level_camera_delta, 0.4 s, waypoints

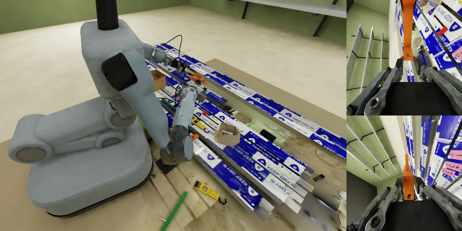R 180 610 947, 33 27 91, -42 90 -11, 26. L 163 619 1072, 89 37 -25, -41 90 -13, 26. Camera 973, 0 71 71, 100 0 0

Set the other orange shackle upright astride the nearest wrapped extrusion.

R499501500500500500481 L500500500500500500521
